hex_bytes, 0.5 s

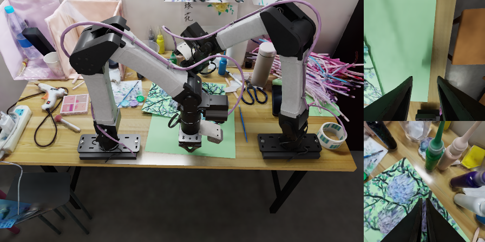R 19 716 810, -36 85 39, 72 -1 69, 6. L 30 731 491, 3 100 3, -6 3 -100, 45. Camera 784, 0 78 62, 100 0 0

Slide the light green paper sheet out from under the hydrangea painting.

7D17FC84A8047EB7EDEF67FB8108687E57EE82F820
